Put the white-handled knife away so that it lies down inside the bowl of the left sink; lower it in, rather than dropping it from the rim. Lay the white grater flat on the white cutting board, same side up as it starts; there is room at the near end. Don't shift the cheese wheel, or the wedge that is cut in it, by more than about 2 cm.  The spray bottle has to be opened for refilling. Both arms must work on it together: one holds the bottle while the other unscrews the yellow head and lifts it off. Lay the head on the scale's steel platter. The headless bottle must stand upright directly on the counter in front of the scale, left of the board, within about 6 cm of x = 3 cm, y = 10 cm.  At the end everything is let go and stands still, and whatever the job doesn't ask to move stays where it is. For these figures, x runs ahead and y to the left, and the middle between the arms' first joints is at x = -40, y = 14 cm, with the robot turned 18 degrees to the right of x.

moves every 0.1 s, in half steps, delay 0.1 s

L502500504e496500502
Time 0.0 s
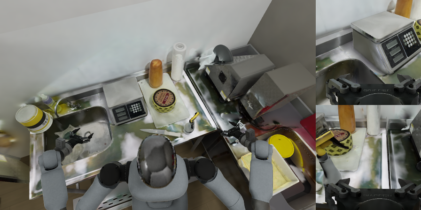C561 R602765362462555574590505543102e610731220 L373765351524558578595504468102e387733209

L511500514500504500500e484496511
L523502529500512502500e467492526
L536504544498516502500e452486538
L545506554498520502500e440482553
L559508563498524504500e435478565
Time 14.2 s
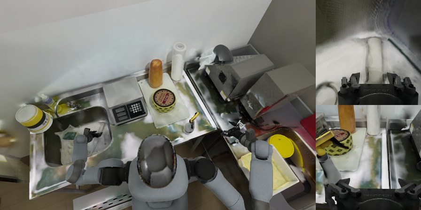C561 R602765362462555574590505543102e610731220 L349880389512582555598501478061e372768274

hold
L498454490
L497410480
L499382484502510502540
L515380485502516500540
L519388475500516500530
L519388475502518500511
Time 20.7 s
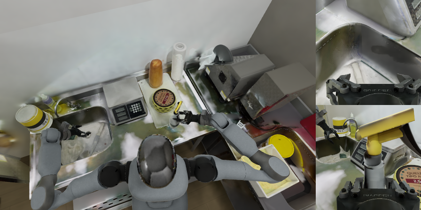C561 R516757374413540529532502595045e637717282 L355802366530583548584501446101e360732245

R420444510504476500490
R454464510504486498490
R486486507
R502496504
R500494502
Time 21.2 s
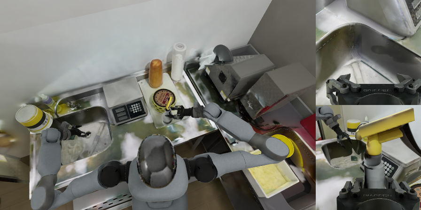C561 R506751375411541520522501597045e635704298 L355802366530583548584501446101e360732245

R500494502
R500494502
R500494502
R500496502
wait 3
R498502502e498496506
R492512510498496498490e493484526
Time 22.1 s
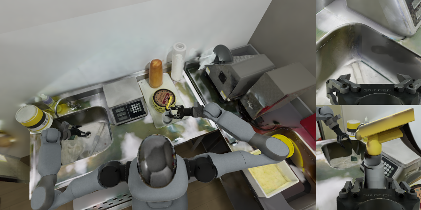C561 R506750376411540520522500598045e634702301 L355802366530583548584501446101e360732245

R487528521498492496490e483468555
R477544531498488494490e470458581
R466558534496484492490e455456604
R449568532496478492490e438460623
R433572529498474494490e420468634
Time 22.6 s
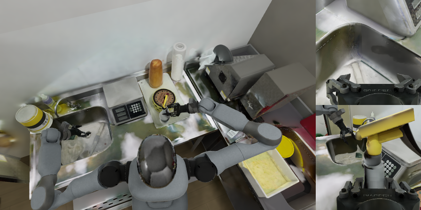C561 R498760382410544508509501600045e625695320 L355802366530583548584501446101e360732245

R419578522498472494490e406484634
R406580510498470496490e394500631
R396576499498470502490e385514621
R391572485498472504490e385526605
R397564475498474504490e392534585
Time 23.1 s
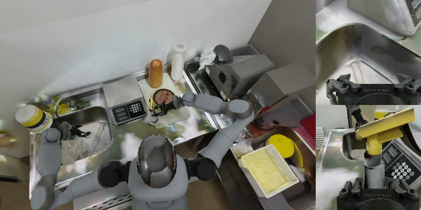C561 R476775384411544486485501599045e603693347 L355802366530583548584501446101e360732245

R408552468498476506490e405534566
R429538473500482506490e426530545
R457526482500490502490e455520526
R484512493e482510511
R496504498
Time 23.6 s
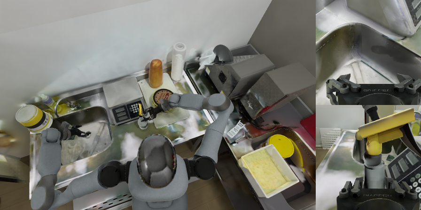C561 R459784378413540472470501595045e584699361 L355802366530583548584501446101e360732245

hold
R500504496
R500504498
hold
hold
R500504498
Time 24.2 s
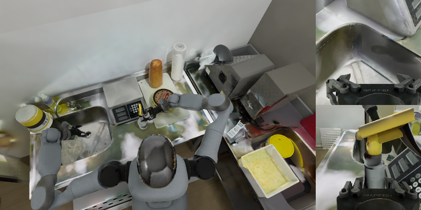C561 R459785378413540472470501595045e584699361 L355802366530583548584501446101e360732245

R500508498
R500512500
R500512502
R500512502
R500514500
R502512500
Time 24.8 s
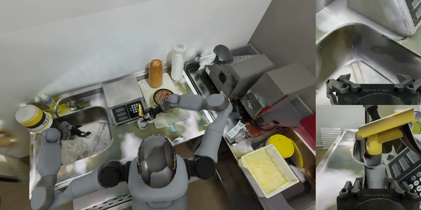C561 R458787378413540472469500595045e583701361 L355802366530583548584501446101e360732245

R502514500
R504516500
R500500500500500500490
hold
hold
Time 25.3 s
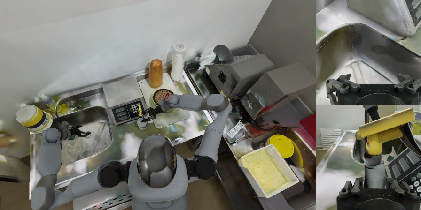C561 R458787378412539472469500595045e583701362 L355802366530583548584501446101e360732245

hold
L504496508502502500500e498498504
L519484527504510504500e491492518
L539466554510522508500e484484539
L562446581514534509500e477476559
L581432596519542513500e474464577
L603418603521552517500e474452589
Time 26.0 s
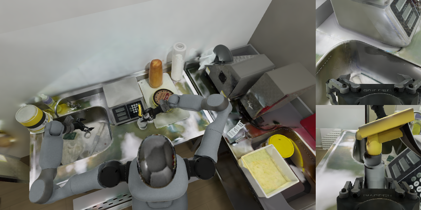C561 R458787378412539472469500595045e583701362 L367793382535580548570512429101e356725257

L623410602523558519500e479440601
L643400596525564521500e485424609
L656400581525568523500e497412612
L669402562523572525500e509400616
L668408538521574529500e525384609
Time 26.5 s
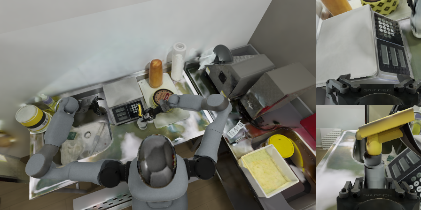C561 R458787378412539472469500595045e583701362 L406768404546579540514538409101e355705284

L667416518521576531500e541376602
L660430497518574533500e558372591
L645444477514572535500e574370579
L628458460510570536500e587370564
L606472451506566536500e598374548
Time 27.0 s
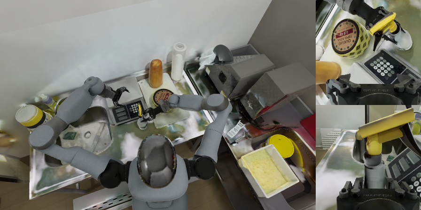C561 R458787378412539472469500595045e583701362 L443751403543587523449545427101e368676305

L584484444504560536500e608384533
L563490443502552536500e609396517
L543496442498546536500e610408507
L528500447498542534500e606422499
L514502455497534530500e598436493
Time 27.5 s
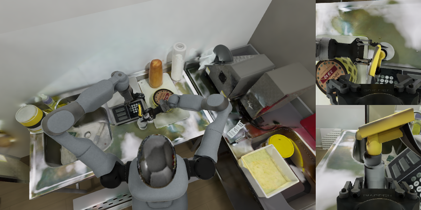C561 R458787378412539472469500595045e583701362 L462749388520598506409521465101e395649312

L506500462495528526500e586450490
L501500468495520522500e572464489
L497500478497514516500e552474490
L497500488498508508500e528486493
L498498496e510494496
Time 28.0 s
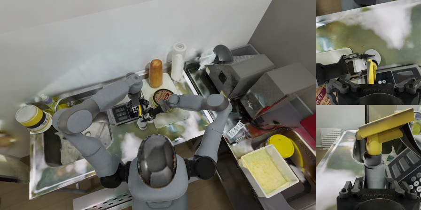C561 R458787378412539472469500595045e583701362 L463750379501600501401501484101e414638310

hold
hold
hold
hold
L502530498500498500469
L504560498500496500469
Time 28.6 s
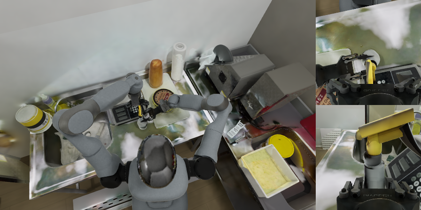C561 R458787378412539472469500595045e583701362 L463751379501600502401502484094e414639311

L500578490498496502477e470536549
L500546492498498502493e460536538
L506538492498500498480
L504542502502500498481
L500548496498500500486
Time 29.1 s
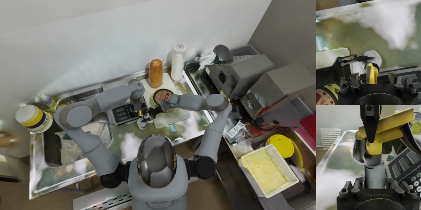C561 R458787378412539472469500595045e583701362 L464763379500600502402501482061e410644318

L500538496e485524527
L500530498e481524523
L502524498
L502514500
L502506500500498498460
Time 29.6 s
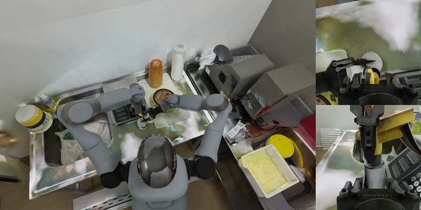C561 R458787378412539472469500595045e583701362 L463771378500600501402500482052e408648323

L500502500500498500460
L500500500500500500460
L500500500500500500469
L500500500500500500469
L500500500500500500469
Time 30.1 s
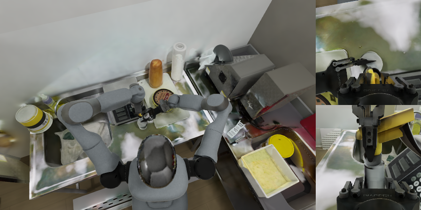C561 R458787378412539472469500595045e584701361 L463772378500600501402500481032e409648323

R500500502500510500490 L500500500500458500490
R500500502500520500490 L500500500500418500490
R502500502500524500490 L500500502500406500490
R502500502500524500490 L500500500500406500490
R502500500498524500490 L498500500500408500490e502500502
R502500500498524500490 L498500498500408500490e498504504
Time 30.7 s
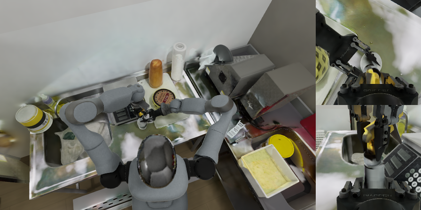C561 R457787379408539490489499599045e589699358 L463772380500600501449501414032e413645322

R504500500498524500490 L498502498500406500490
R504500500498524500490 L498502498500408500490
R504500498498514500490 L498500496498448500490e530482491
R502500496 L496500494496488502490e545474486
L494498494
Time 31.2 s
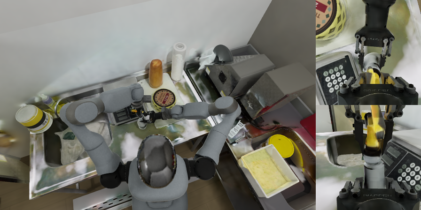C561 R458787380408539504504500600045e593699356 L463770380500600502504502400032e415643321

L494494494
L494490496e525482483
L496490498e529480483
L496494500
L496498498
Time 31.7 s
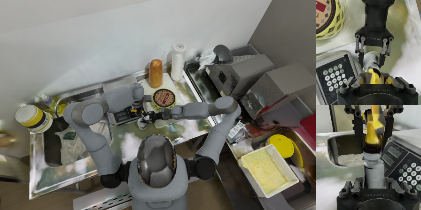C561 R458787379408539503504500600045e593699356 L463769380499600501505501400032e421640318

L496500498
L496500498
L496500498
L496500498
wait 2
L496478498
L496456498
L500446502
L502442510
L502464510e513486477
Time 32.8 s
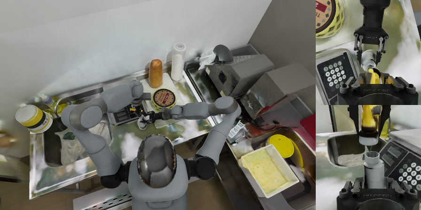C561 R458787379408539503504500600045e593699356 L462760378499600499505499400032e422638314

L504486510e511492487
L500498504
L502498504
L502498504
L502498504
L502498504
hold
L496502510504502500490e492502500
L486512535512504499490e476510509
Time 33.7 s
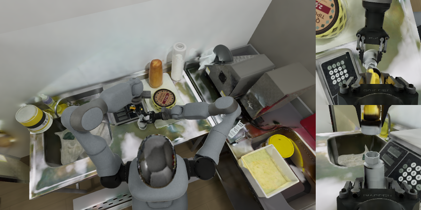C561 R458787379408539503504500600045e593699356 L462758380499600502505502400032e421638314

L473526565520508499490e457522522
L462540590526512499490e442536535
L457546612532514497490e428550539
L454548626540514494490e416562540
L452544636546514494490e410572536
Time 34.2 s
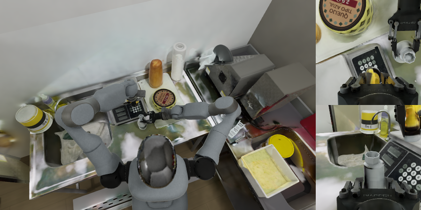C561 R458787379408539503504500600045e593699356 L453765404501596527495527404032e409645319

L454540632546514492490e407582530
L456534620548514490490e409588522
L453524608550512490490e412590510
L454518588546510492490e420588502
L459514564542508492490e430584495
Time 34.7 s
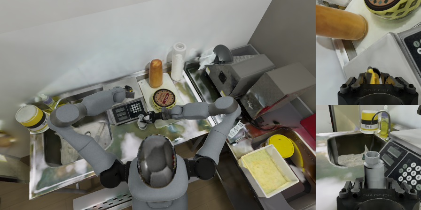C561 R458787379408539503504500600045e593699356 L439771440514570570486571431032e385667324

L462506546538506492490e441574487
L469504527530506493490e453560484
L479504515520504495490e467544487
L486502507512502497490e482528491
Le492512496
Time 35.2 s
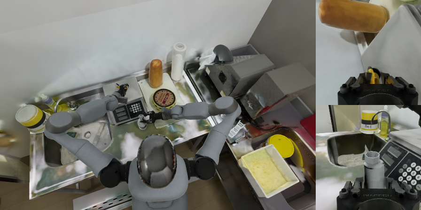C561 R458787379408539503504500600045e593699356 L431770448520550584488587452032e373681322

hold
hold
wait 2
L502506500
L502510500
L500512498
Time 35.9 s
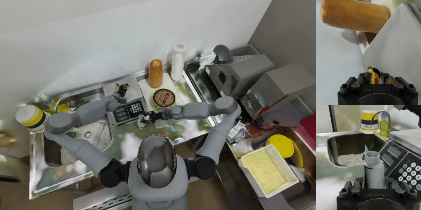C561 R458787379408539503504500600045e593699356 L432771448520549585488587452032e373683321

L500510500
L498510500
L498512502
L498508502
L500500500
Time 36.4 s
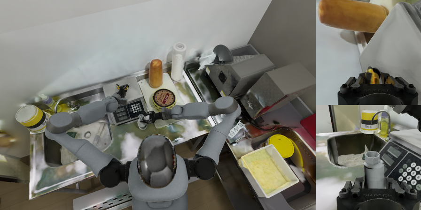C561 R458787379408539503504500600045e593699356 L432773448521549585488587453032e373684322

hold
hold
hold
hold
L500498502500500500517
L500494502502500500517
